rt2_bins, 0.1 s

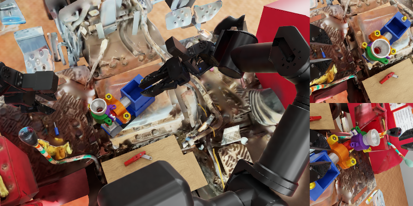R 467 -145 279, 11 83 -54, 97 -20 -12, 23. L 484 147 359, 7 -27 -96, -90 40 -18, 28. Camera 7 4 1167, 41 -16 -90, -38 -93 0

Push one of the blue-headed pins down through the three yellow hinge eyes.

0 132 119 126 127 131 121 207 128 128 128 128 128 128 185
